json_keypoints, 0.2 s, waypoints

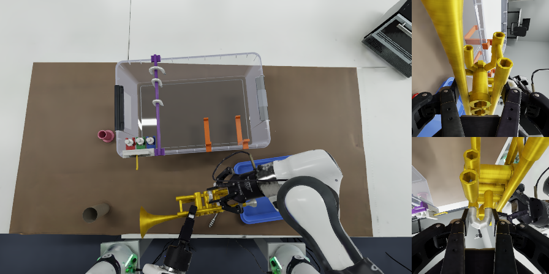R 357 -23 267, -30 80 -52, -95 -18 27, 35. L 305 38 234, 89 -27 -37, 36 -12 93, 57. Camera 460 4 891, 13 -1 -99, 1 -100 1
{"right": {"points": [392.7, -118.8, 329.7, 383.1, -18.0, 259.6, 330.7, -27.7, 274.7]}, "left": {"points": [198.6, 70.9, 278.8, 318.6, 33.5, 269.6, 291.2, 42.6, 198.1]}}

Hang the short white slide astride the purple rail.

{"right": {"points": [397.5, -120.4, 344.8, 372.7, -21.9, 280.1, 353.7, -25.4, 285.3]}, "left": {"points": [197.4, 74.3, 266.6, 308.7, 38.1, 234.7, 295.2, 43.4, 201.7]}}
